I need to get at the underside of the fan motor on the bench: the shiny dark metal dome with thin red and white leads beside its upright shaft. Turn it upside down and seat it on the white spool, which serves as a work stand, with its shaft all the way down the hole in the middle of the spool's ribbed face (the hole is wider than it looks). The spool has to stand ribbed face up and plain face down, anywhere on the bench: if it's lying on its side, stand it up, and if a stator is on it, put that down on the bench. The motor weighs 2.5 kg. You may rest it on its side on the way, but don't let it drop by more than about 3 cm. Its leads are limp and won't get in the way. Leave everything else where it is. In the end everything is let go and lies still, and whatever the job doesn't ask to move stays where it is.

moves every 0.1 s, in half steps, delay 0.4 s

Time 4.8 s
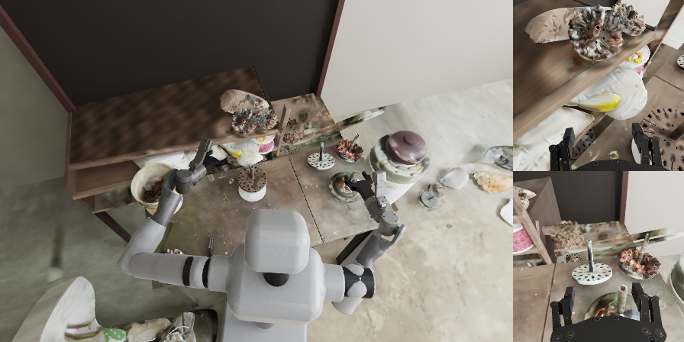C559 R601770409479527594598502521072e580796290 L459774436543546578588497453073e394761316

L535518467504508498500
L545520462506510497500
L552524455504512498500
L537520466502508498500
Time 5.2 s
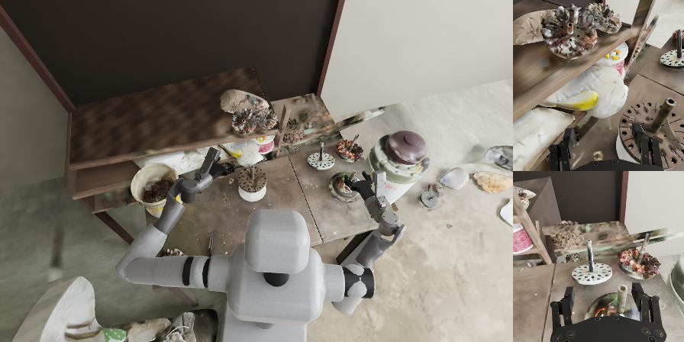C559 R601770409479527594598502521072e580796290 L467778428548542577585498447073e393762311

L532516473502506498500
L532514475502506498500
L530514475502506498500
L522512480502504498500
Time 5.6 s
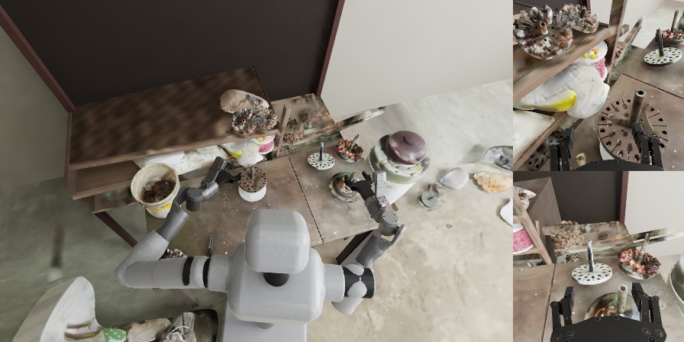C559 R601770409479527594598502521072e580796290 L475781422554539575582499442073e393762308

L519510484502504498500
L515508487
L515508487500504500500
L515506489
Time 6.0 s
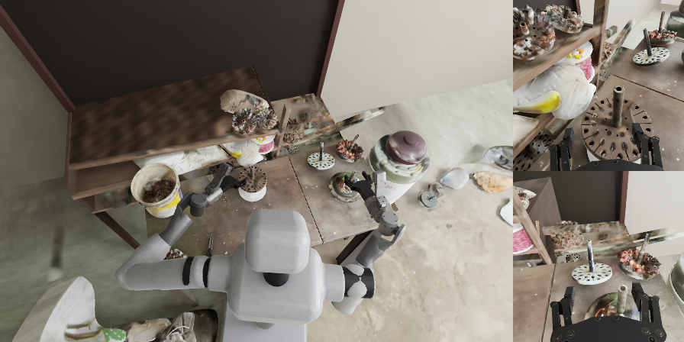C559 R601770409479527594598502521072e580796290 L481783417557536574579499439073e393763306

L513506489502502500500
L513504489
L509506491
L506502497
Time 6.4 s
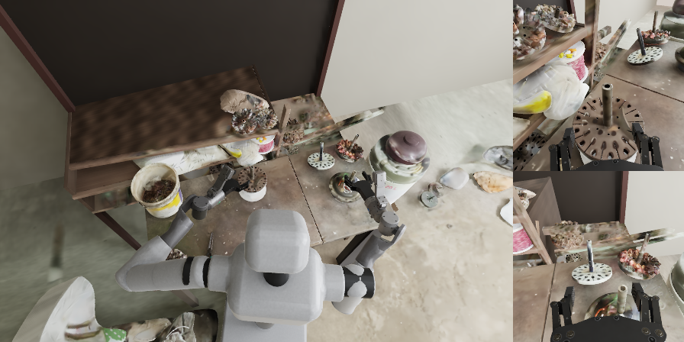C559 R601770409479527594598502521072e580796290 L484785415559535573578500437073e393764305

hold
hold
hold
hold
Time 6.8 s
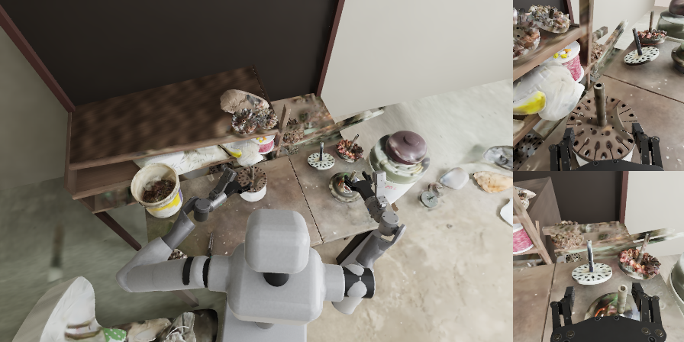C559 R601770409479527594598502521072e580796290 L485785413559535573578500437073e394765305

L516506521500502500489
L532510539500502500489
L527506534500500498493
L522504526500500498485
L518508526500500500486
L518508524500500500491
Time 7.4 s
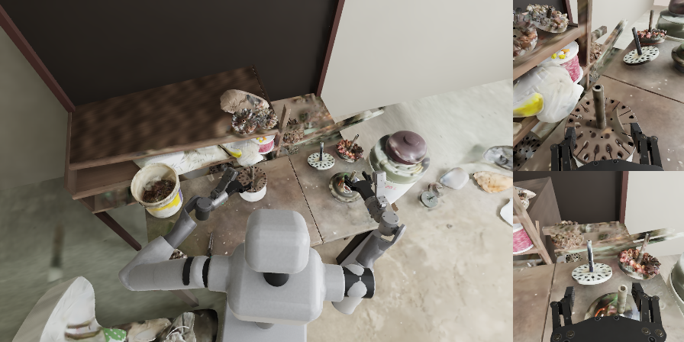C559 R601770409479527594598502521072e580796290 L488787416559535572577500436066e395767307

L516506519
L513504515500500500485
L511504513500500500485
L509506513500500498491
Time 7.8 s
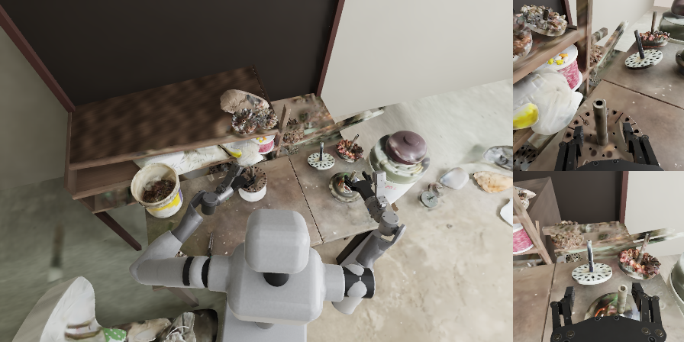C559 R601770409479527594598502521072e580796290 L492788421560535572577500436050e401773313

L507506511
L509506511
L509504509
L505502506500500500465
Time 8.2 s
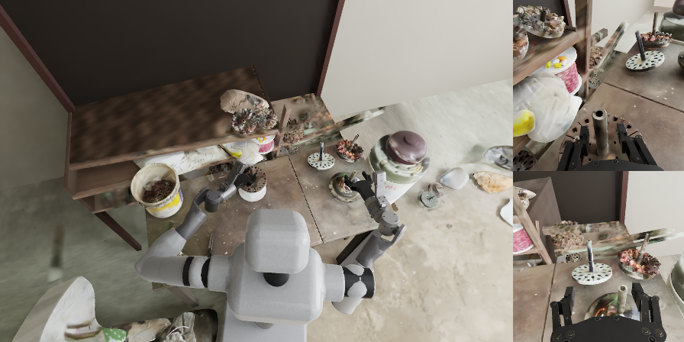C559 R601770409479527594598502521072e580796290 L495789424560535572577500436036e403775316

L500502502500500500465
L500502500500500500479
L502502498500502500486
L502502500500502500486
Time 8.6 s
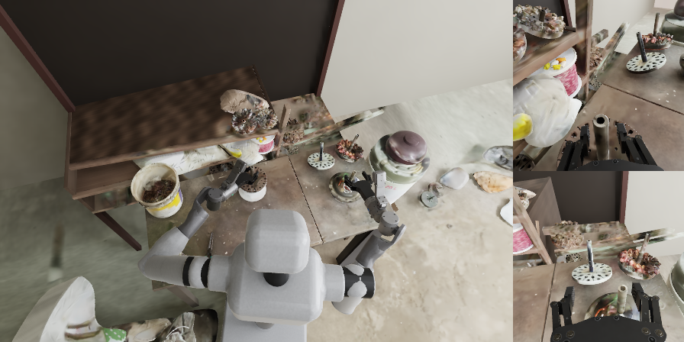C559 R601770409479527594598502521072e580796290 L496790426560534572577499437029e405776318

L502502498500500500486
hold
hold
hold
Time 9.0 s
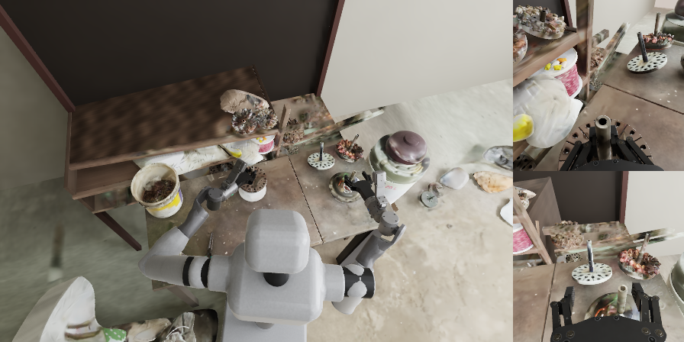C559 R601770409479527594598502521072e580796290 L496790427560534573577500436015e405776318

hold
L500486500
L500472500
L500458500
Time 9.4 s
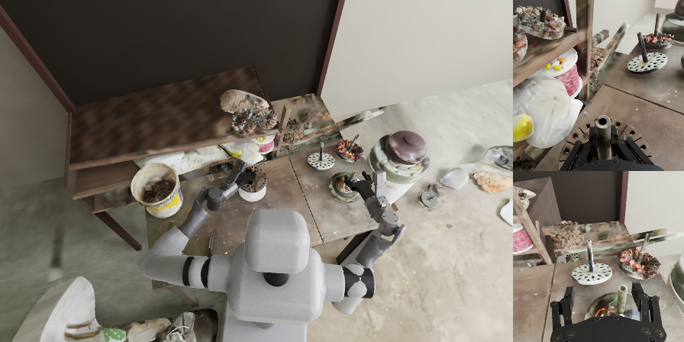C559 R601770409479527594598502521072e580796290 L496790427560534573577500437015e405776318

L500446504
L507422509506500497490
L511402515510500497490
L538416525514498501490
L561446531516498503490
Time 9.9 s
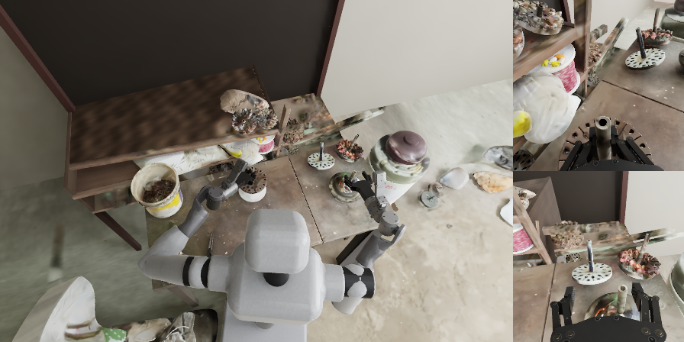C559 R601770409479527594598502521072e580796290 L496789425559538571577499436015e405776319

L571466526512500503490
L571474526510498503490
L569472532514496505490
L569472530512498503490
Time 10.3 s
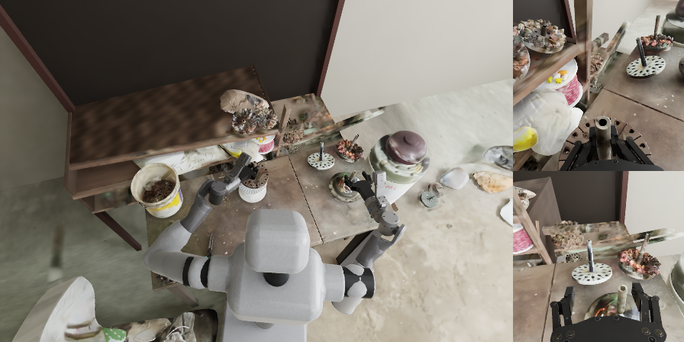C559 R601770409479527594598502521072e580796290 L500780428557538573578503437015e409777325

L571476528512500505490
L569478532514498505490
L567480530512496505490
L565492526513496507490
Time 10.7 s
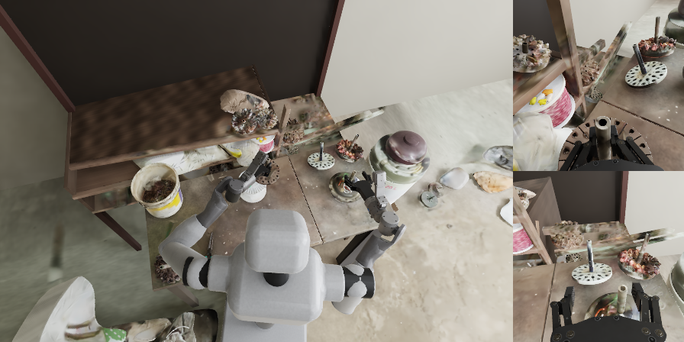C559 R601770409479527594598502521072e580796290 L514781432555538575578509438015e421781334

L561500527517496508490
L557506527517496508490
L551514525515496509490
L546522524515496509490
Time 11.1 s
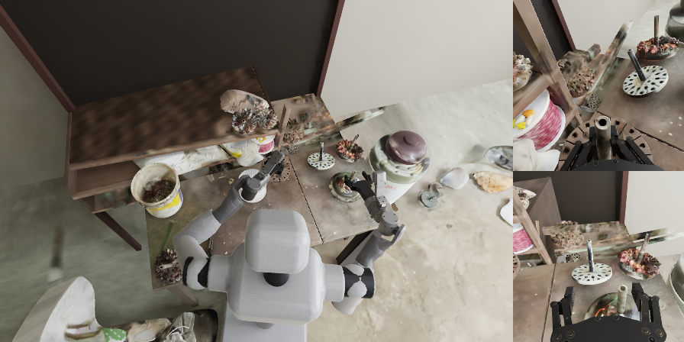C559 R601770409479527594598502521072e580796290 L528784436551538577578518440015e432782342

L538520523515496509490
L528516518512498505490
L520508516512498501490
L511502515510496501490
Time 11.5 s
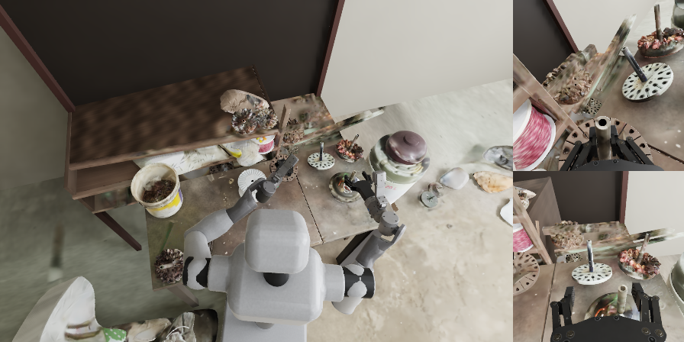C559 R601770409479527594598502521072e580796290 L538792440546537581577529443015e442783345

L509496511508498499490
L507490509508500497490
L503488510508498497490
L503488510506498497490
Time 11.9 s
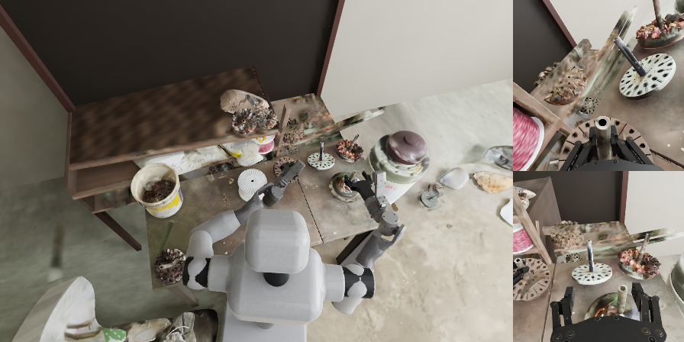C559 R601770409479527594598502521072e580796290 L543801442543536583576536445015e447783346

L505486510506498495490
L505482510506500495490
L505484510506500495490
L503482510508498497490
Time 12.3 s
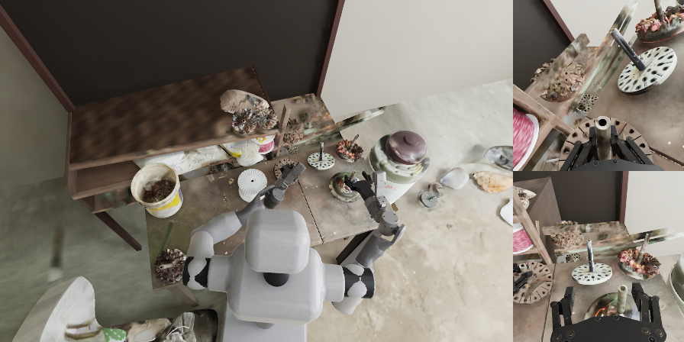C559 R601770409479527594598502521072e580796290 L544805442542536583575537446015e448784345

L501478510508498497490
L505470510508500495490
L505468510506500495490
L503470510506498497490
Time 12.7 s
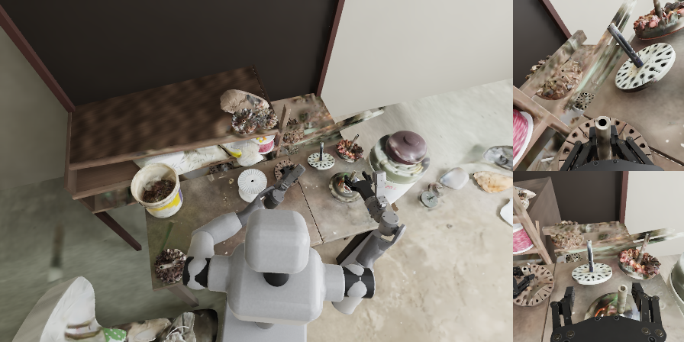C559 R601770409479527594598502521072e580796290 L544808442542536583576537446015e448784345

L501470512506498497490
L503472510506500495490
L503478506
L500490502
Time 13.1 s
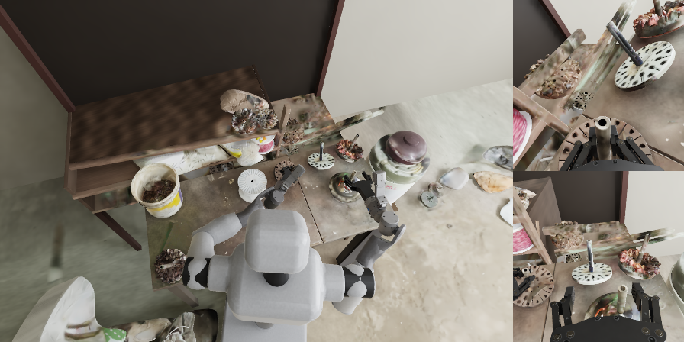C559 R601770409479527594598502521072e580796290 L544809442542536583576537446015e448784345

L498498502
hold
hold
L498506502
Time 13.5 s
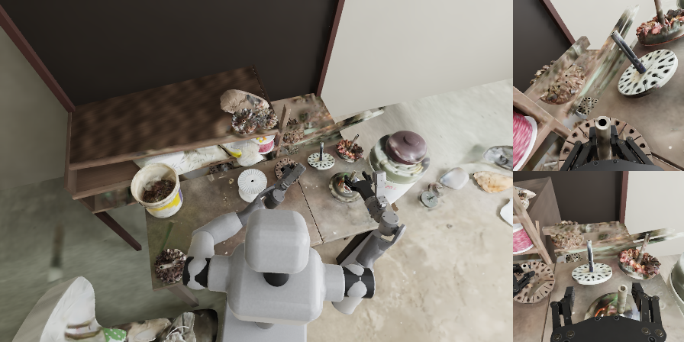C559 R601770409479527594598502521072e580796290 L545805443543533584576537447015e448784345

L498512500
L498516500
L500520498
L502522496
L504522496
L504520496
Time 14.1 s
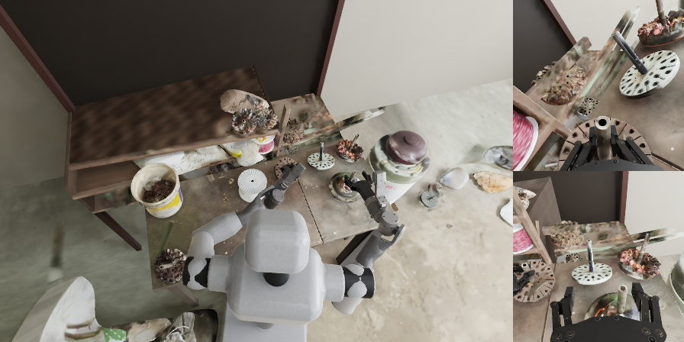C559 R601770409479527594598502521072e580796290 L544805443543532584577537447015e448784345

L505520493
L505520493
L505524493
L503528492
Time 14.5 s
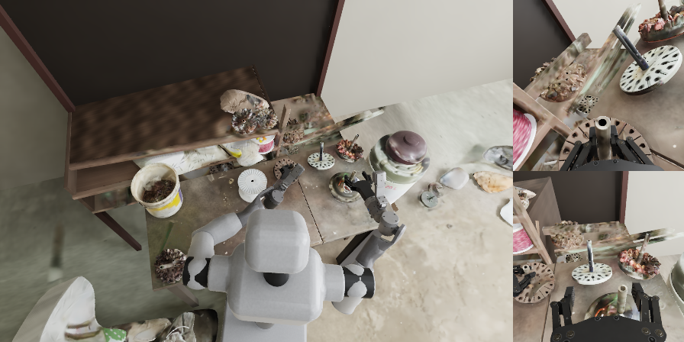C559 R601770409479527594598502521072e580796290 L543808444542532585577537448015e448784344

L501532492
L501536490
L501542490494500505490
L501544488494500505490
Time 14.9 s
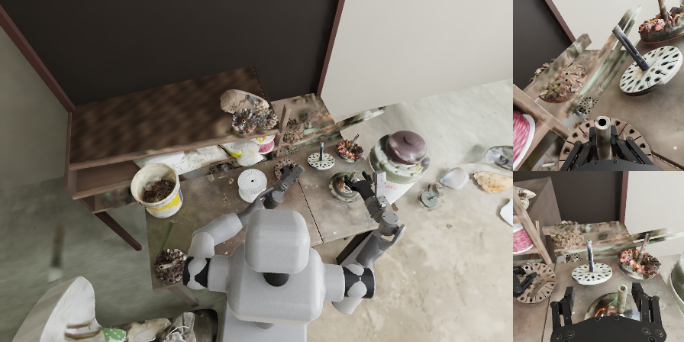C559 R601770409479527594598502521072e580796290 L544809444543530585577537448015e449785344

L501542486494502505490
L499542486492502505490
L499542486492502505490
L499542484492502505490
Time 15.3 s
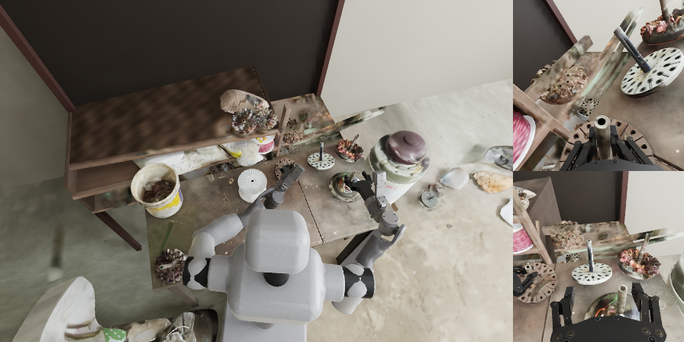C559 R601770409479527594598502521072e580796290 L544809445543529586578537449015e449785344

L499542484490502505490
L499542484490502505490
L500500500500500500490
hold
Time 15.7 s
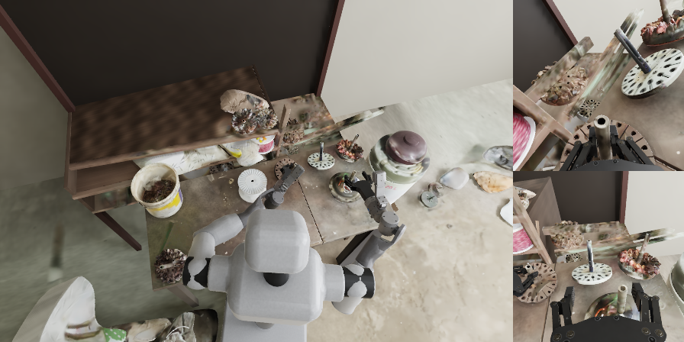C559 R601770409479527594598502521072e580796290 L544809445543528586578538449015e450785344

L500508498
L500508498
L498508498498500500526
L498508498498500500526
L500510496498500502521
L498512496498500502505
L498510498
L498508498
L498506498
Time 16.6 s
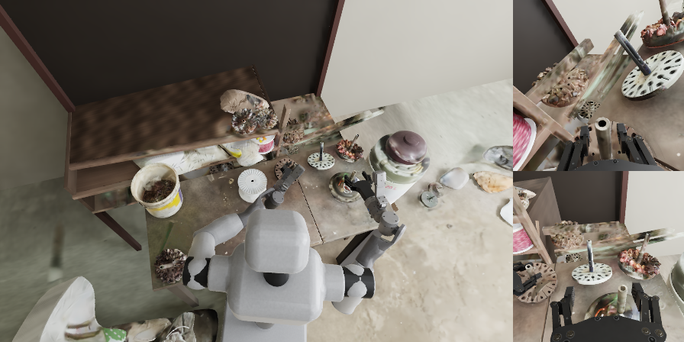C559 R601770409479527594598502521072e580796290 L545808445543527586578538449037e450785344

R502506500504500502500 L485496473498500500513
R506512501508498501500 L473486448500500500513
R506516501 L480486454500500500508
R510522501508498503500 L474482458500508500510
R510526501514496505500e492500477 L462474453502516502509
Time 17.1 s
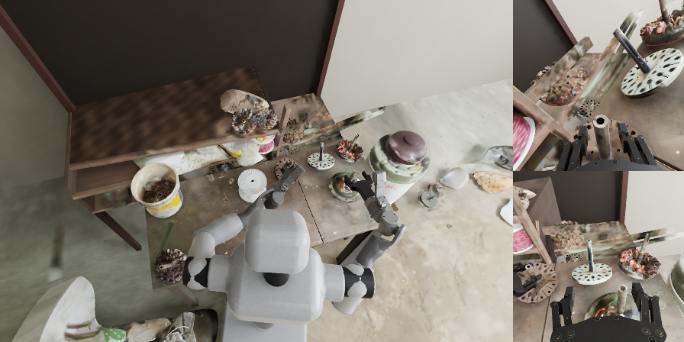C559 R601770409479526594598502521072e579796290 L544809444543528586577538449042e449785344

R512534499511498507500e500498474 L454478458504514504506
R514534499511498505500 L456476460504518504506
R514532501512496503500 L454474456505526506505
R514532501511498505500 L449476467505522506500
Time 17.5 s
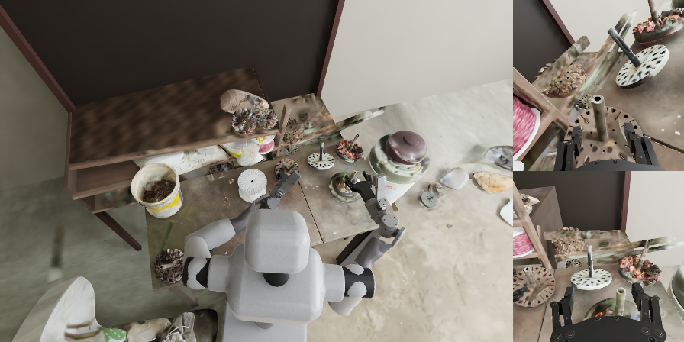C559 R602772409477518595597501524072e577796288 L539806435546528584575538446057e439786340

R512528501511498505500 L449476467502520504505
R512528501512496505500e515496485 L447472465500522504505
R512528501512496505500e521496484 L439470467501520506500
R512536501510496503500 L437470470498514504500
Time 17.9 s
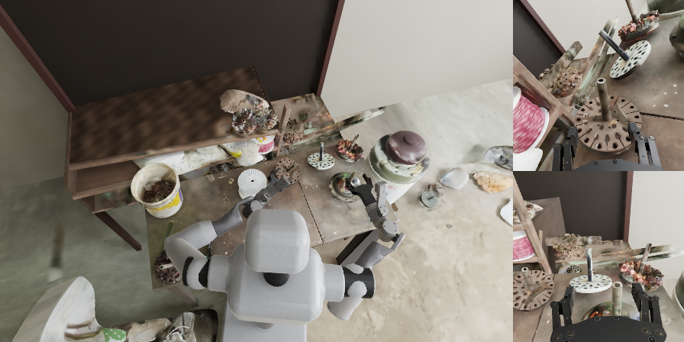C559 R605777410474509596597501526072e576796285 L529802426557528577565542437064e422780336

R510530501512496505500 L437470472494510503500
R512526503512498505500 L437472472492510503500
R510516501508500501500e516498497 L460480484496506502500
R508516501508498503500e520496496 L459484486492502501500
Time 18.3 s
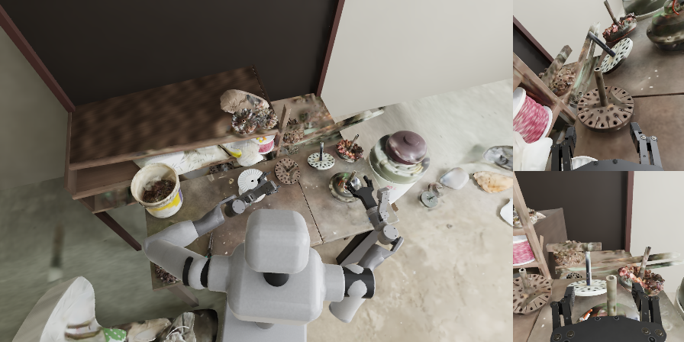C559 R607782410471498596596501529072e578796284 L518798419567531568553543427068e406770331

R508524501510496503500 L448482477484502499500
R510532503510496503500 L432476480484500501500
R506516503508498501500 L459482488492500503500
R506510503506498501500 L457486488490498503500
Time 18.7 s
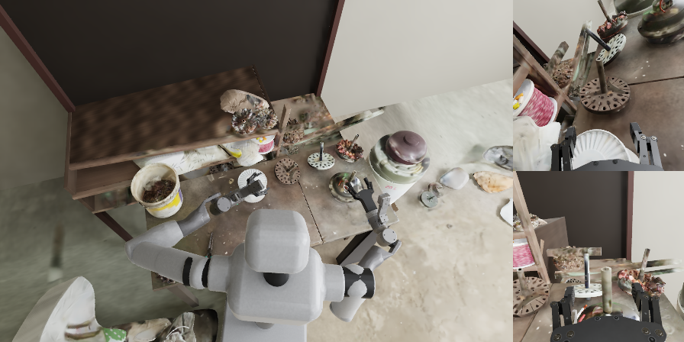C559 R609786410470489595595501530072e579796285 L507794414570536562549540422068e396759326

R504506502506498501500e520496502 L446484479480496500500
R506510503506498503500e522496500 L430480482478494502500
R502512500 L459486490488498501500
R500508500 L457486492490498503500
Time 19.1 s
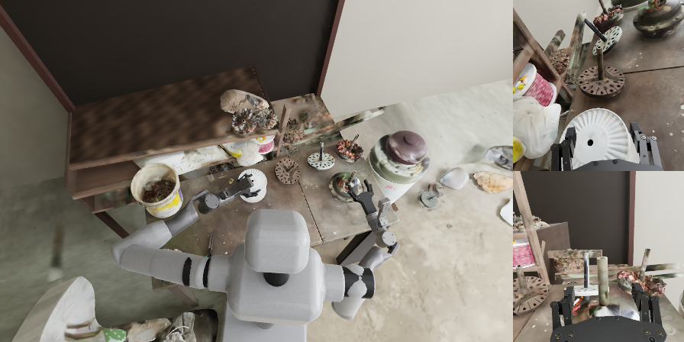C559 R610791410468483593595500532072e581796287 L497791410570542557548531418068e390749320

L444484481480496502500
L432480484480494502500
L457484492490496501500
Re511496493 L463488495492498503500
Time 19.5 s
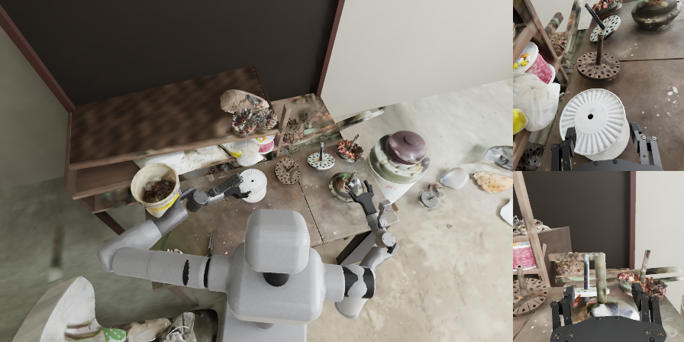C559 R611793410468479592594501533072e584795287 L486788406569550553550520416068e386739314

Re511496491 L467488491488498501500
R500504500 L464488497490496501500
L472490497494498501500
L476492498496498502500
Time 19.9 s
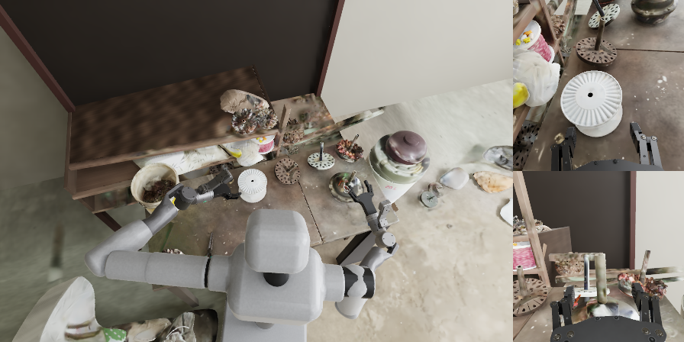C559 R611792410468479592594501533072e584795287 L476786402567556548552509415068e384728309

L482492500496498500500
L486492499496498500500
L486494499496498500500
L486492499
